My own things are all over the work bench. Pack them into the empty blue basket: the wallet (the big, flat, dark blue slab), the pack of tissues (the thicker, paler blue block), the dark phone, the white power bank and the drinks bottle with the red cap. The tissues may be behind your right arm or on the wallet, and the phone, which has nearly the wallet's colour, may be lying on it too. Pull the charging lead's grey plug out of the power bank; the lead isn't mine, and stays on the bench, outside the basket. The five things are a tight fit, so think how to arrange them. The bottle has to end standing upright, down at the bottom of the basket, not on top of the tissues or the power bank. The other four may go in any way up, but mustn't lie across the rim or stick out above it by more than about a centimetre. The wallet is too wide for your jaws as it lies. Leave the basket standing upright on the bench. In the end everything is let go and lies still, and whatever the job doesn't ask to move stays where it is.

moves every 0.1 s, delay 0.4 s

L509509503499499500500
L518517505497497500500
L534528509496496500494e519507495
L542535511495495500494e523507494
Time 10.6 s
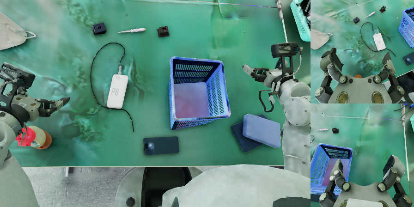C574 R609655329489556582599499514121e624655208 L439650300526554580594505465121e461641187

L549541510493496500492
L550540511494495500495
L550538513495495499492
L550539513495495499495
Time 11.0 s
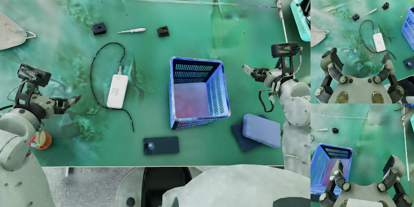C574 R609655329489556582599499514121e624655208 L446658303521558579596505471118e467643187

L548538513495495499493
L548538512494495499495
L536528509495497499495
L527519507497499499500
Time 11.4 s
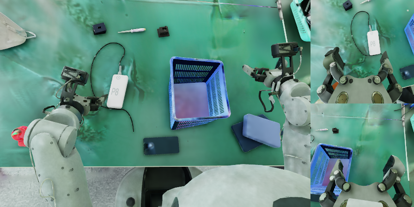C574 R609655329489556582599499514121e624655208 L464676308513565574598504480108e480647188

L512509504
L506503501
hold
hold
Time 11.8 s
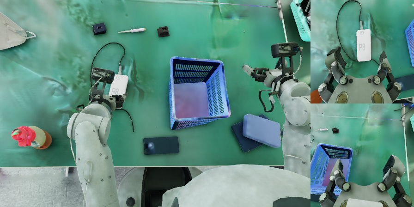C574 R609655329489556582599499514121e624655208 L480689312509571570599502486102e490649191

L501509505
L502518509
L503525511500499500495
L502527511500499500495
L502525509500500500495
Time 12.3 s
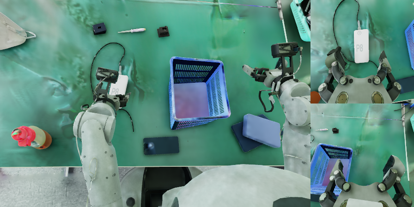C574 R609655329489556582599499514121e624655208 L482691313508571570599502486101e491650192

L501522507
L500519505
L500517504
L500510502499500500460
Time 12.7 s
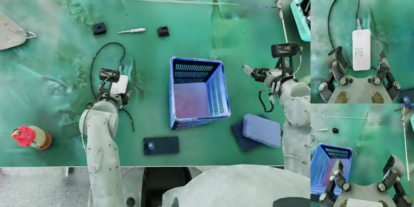C574 R609655329489556582599499514121e624655208 L483701317508571570599502487096e491650196

L500503501499500500460
L499500501500500500460
L500500500500500500460
L500500500500500500460
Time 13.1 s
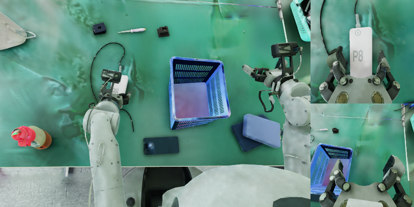C574 R609655329489556582599499514121e624655208 L483707319508571570599502487095e490651198

L500500500500500500460
hold
hold
hold
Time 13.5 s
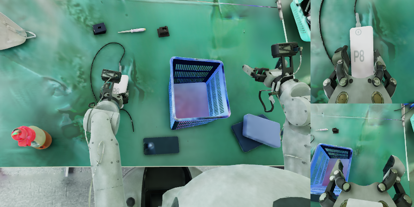C574 R609655329489556582599499514121e624655208 L483708319508571570599502487071e490651199

hold
R486503496499494498494 L500494498500504500490
R472505492498488497494 L500488497500509500490
R454509486496481495485 L498490495501518500490
R442511483495476494488 L497495493502525500490
R436510483494474493482 L493499491501527501490
R437511483494474493487 L494499492501527501490
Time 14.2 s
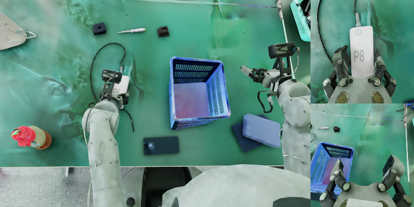C574 R605656328485557581598498519118e624655208 L484708318511572569598501483071e488651199

R437510483495473493481 L496498493501527501490
R438511483495473493487 L497498492501527501490e446480520
R437511484495474493482e500495539 L497498493501527500490e439472525
R436511484495474494487e497493543 L495501489500529501490
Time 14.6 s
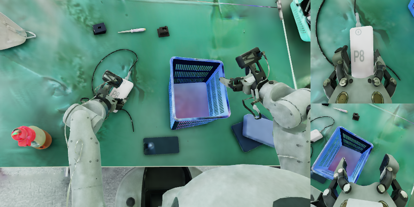C574 R585660322468564570588493547101e626655211 L485707314533571562588501453071e476649200

R439513484496474493482 L496502489500529502490
R439515485496475493487 L495502489499529503490e453449551
R437518486495476494487 L495501489499529502490e470453555
R438520487495478494492e475483543 L493501490500530502490
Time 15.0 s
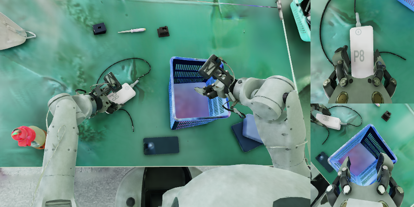C574 R556666313449574545559492580076e625654226 L485706310558570543558501419071e454640210

R439524488496480495489e474480542 L492500493500525502490
R443527490497480494492 L495500495500520502490
R457532492497485495493 L499500499501511501490
R468533494498490498500 L502499502501503500490
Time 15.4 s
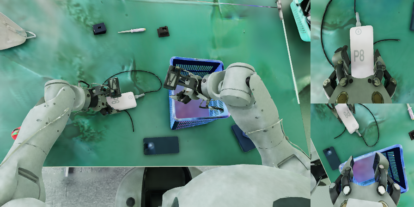C574 R535672307445580523530493595059e617651239 L485707305569570519525501403071e438624226

R486533497499496498500 L502499501e499492507
R495529498e498496505 L502499501e498491508
R499516499e502497505
R503507501
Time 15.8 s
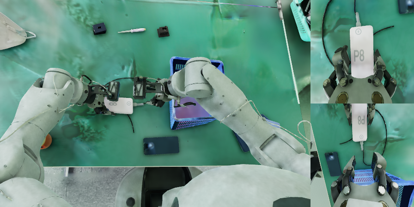C574 R513683303447585504503497600047e605644252 L483707301570571499497502400071e439618239

R501500502
R501500501
hold
hold
